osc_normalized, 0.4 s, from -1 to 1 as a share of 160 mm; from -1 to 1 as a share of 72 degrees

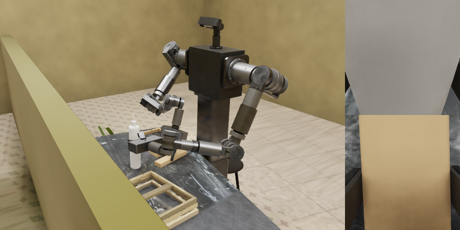R 355 57 26, 34 9 -94, 23 -97 -1, 47. L 532 19 156, 0 -98 -17, -100 0 0, 54. Camera 1248 1417 859, -53 -78 -34, -83 56 0

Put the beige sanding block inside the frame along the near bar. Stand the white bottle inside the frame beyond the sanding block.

[-0.003, 0.004, 0.031, 0.002, -0.001, 0.000, 0.19, 0.003, 0.000, 0.030, 0.000, 0.000, 0.000, -0.13]
